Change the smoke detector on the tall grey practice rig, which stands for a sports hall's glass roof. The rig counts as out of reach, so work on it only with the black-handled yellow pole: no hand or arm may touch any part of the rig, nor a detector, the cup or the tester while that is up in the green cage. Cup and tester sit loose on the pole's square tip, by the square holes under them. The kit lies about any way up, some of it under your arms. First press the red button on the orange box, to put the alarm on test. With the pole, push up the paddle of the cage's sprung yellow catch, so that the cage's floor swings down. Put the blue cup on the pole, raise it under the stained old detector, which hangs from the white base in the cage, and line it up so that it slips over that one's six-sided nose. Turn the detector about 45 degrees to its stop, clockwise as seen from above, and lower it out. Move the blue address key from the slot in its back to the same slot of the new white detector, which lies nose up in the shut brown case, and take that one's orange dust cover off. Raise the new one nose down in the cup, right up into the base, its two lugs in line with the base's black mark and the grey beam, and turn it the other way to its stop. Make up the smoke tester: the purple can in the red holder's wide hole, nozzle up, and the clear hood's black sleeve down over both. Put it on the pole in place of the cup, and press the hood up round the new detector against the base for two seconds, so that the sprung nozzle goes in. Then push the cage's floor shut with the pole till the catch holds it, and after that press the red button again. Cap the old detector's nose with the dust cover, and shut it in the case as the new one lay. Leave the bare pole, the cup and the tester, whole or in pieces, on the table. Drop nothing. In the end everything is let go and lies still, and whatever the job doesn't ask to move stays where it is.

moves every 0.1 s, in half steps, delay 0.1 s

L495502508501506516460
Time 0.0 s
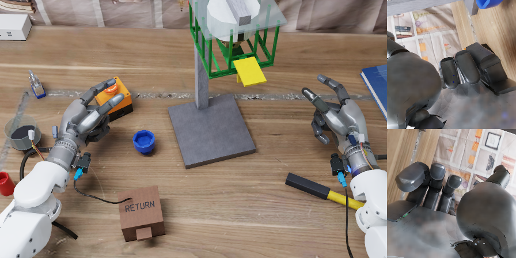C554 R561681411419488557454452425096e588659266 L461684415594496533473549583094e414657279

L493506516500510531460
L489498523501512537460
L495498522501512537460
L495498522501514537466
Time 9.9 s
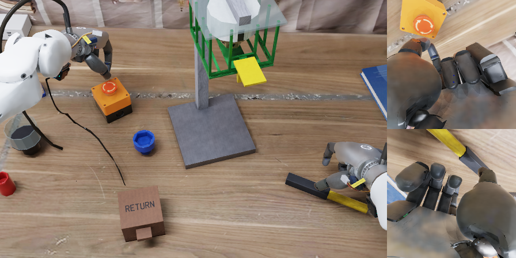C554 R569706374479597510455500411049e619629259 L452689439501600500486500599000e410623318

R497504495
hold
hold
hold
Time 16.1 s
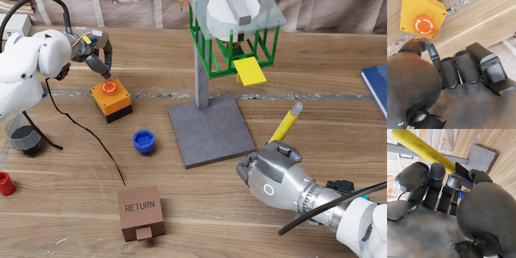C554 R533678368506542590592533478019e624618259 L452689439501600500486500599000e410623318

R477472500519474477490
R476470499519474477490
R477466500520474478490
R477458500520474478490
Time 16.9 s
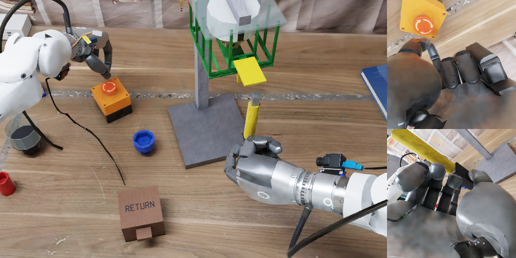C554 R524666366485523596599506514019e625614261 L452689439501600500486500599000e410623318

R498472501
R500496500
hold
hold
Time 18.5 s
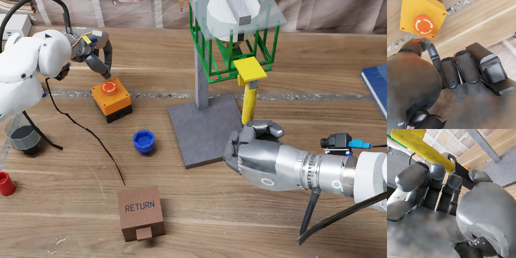C554 R523654366478522595598504521019e626609261 L452689439501600500486500599000e410623318

R501486502e499512494
R502492503
hold
hold
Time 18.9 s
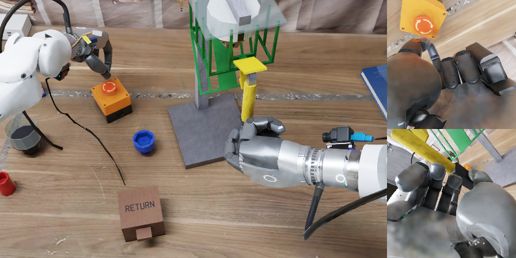C554 R523652365476522595597503524019e626610261 L452689439501600500486500599000e410623318

hold
hold
hold
hold
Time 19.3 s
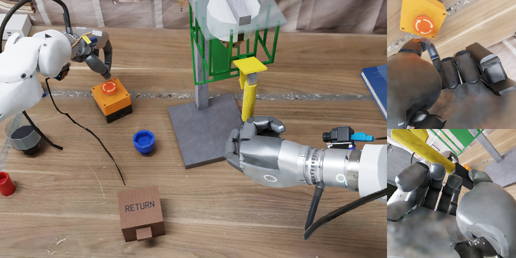C554 R523652365476522595597503523019e626610261 L452689439501600500486500599000e410623318

hold
hold
hold
hold
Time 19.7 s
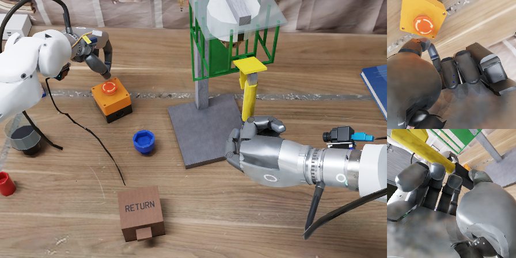C554 R523652366477522595597503523019e626611261 L452689439501600500486500599000e409623317

hold
R500528500 L510508475503498489540
R500558500 L520518448505496478540
R502582499498504501490 L522532430502498477540
R503590501496510500490e482566485 L528532431502498477534
R501568497496508500490e484554486 L519518455502498485521
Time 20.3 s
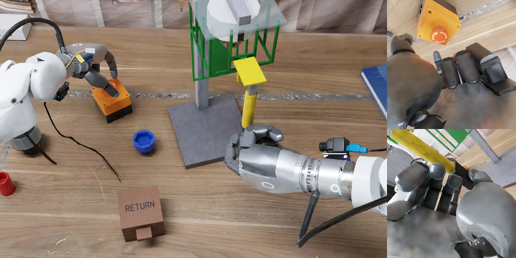C554 R523661368479519596598503521019e624616260 L455692430515599503483499599054e403628309

R501548494496508500490 L512516467501500490507
R504538502497508499490 L513510471503498489500
R503544501497508499490 L512514467503498489500
R503546501497510499490 L514516466501498490500
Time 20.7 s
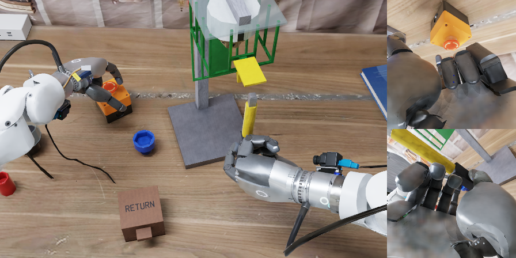C554 R524668369484519597599504516019e622623259 L457694424523597505481499598067e400631303

R502546499496510500490e484538489 L512514467501498490500
R501546497494508499490e483538487 L512512467502500487500
R503544501497510499490 L511516468502500487500
R502540503497510499490 L511516468501498490500
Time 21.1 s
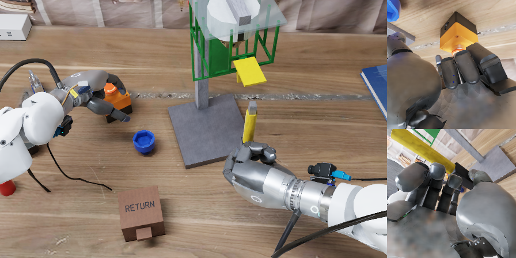C554 R525675370491520598600504508019e619630257 L459696418530595507480499598067e397633297

R500544500496508500490 L514514466501498490500
R502544499497508499490 L514512466503498489500
R502544499497510499490 L512514467503498489500
R499544498497510499490 L512516467500500488500
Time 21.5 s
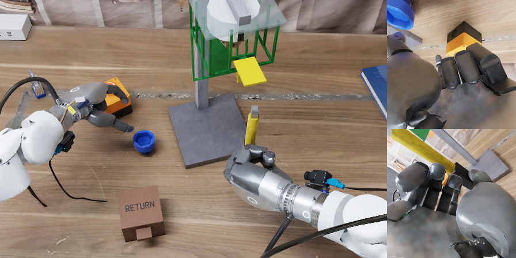C554 R526681373500519598600504500019e616635256 L461699412538592510478499598067e395636291

R497532495 L510510478499500494500
R496532493496502498490 L505508481500498496500
R498530497497504499490 L509506480502498492500
R501532497497506499490 L509512476500500493500
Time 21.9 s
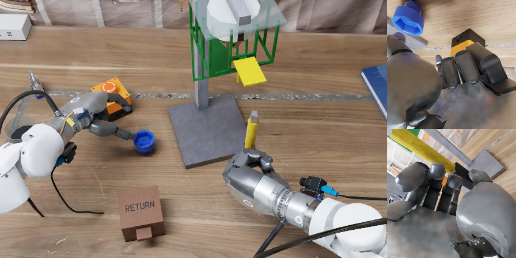C554 R527685374504519598600505495019e614639256 L463700408543590511477499597067e394637288

R499522494 L507508484
R496522493 L504504488501500497500
R497524495497502499490 L506504487501500494500
R498526497497504499490 L507508481
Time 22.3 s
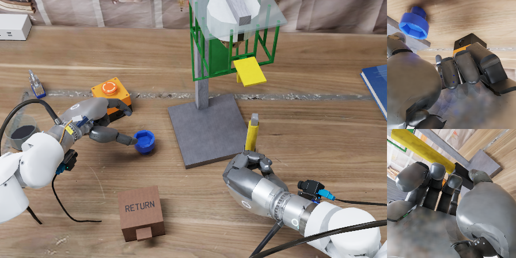C554 R527688375507519598600505492019e613641255 L464701405546588512477499597067e393638286

R498524497 L506508482500500496500
R497522495497502499490 L506504487
R498516492 L504504491
R496512490 L502502496
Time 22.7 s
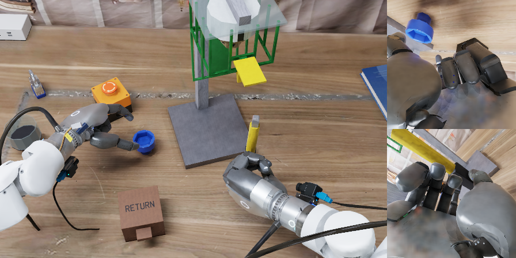C554 R528690376510519598599505489019e611643255 L465702403548587512477500597067e393638284

R496512490
R495512491
R495510491
R497508495
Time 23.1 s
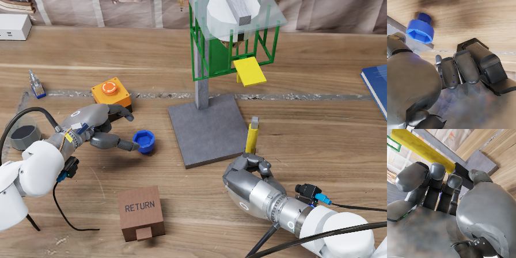C554 R527691375510520598599505489019e611643255 L465702402548587512477500597067e393638284

R498504497
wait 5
L507508500501498497500
L513518502
L514526501
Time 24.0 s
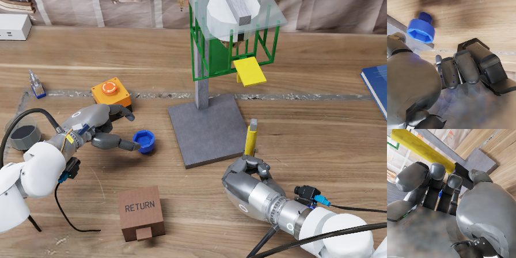C554 R527692374510520597599505489019e611643255 L466703403549586512476500597067e394639284

L513526502500500500500
L510520505
L508518505
L505516504
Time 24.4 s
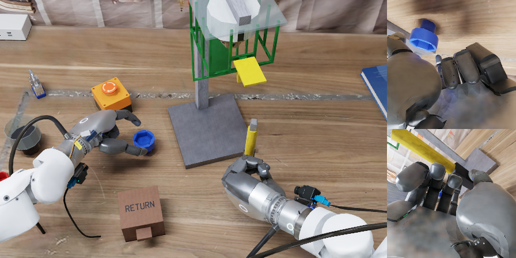C554 R527692374510520597599505489019e611643255 L468708403550586512476500597067e397642285

L507512503
L508512505
L508512505
L505510504
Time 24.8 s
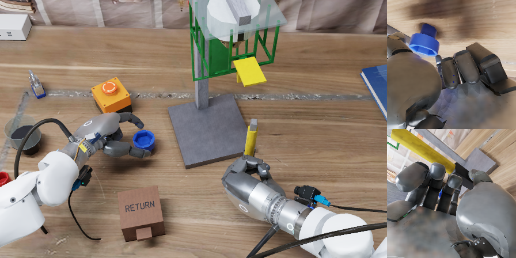C554 R527692374510520597599505489019e611643255 L470710403550586512476500597067e398643285

L499506503
hold
hold
hold
